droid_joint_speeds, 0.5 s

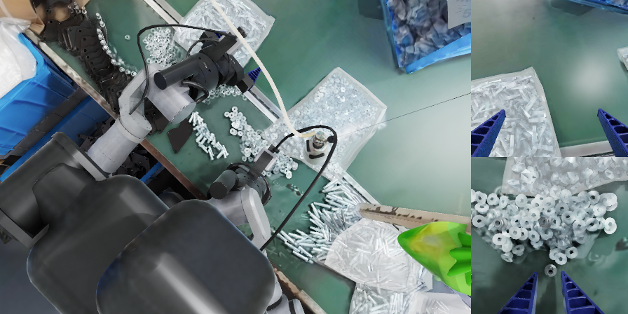R joints -15 -10 59 -114 9 96 -36, 239 5 28, 40 7 -91, 14 -99 -1, 27. L joints 4 8 2 -120 13 54 96, 439 231 113, 81 -10 -58, -13 -99 -1, 103. Camera 184 7 1171, 5 6 -100, 69 -72 -1

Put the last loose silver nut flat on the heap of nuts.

[-0.06, -0.01, 0.07, 0.14, -0.02, -0.07, 0.20, 1.00, 0.00, 0.00, 0.00, 0.00, 0.00, 0.00, 0.00, 0.00]
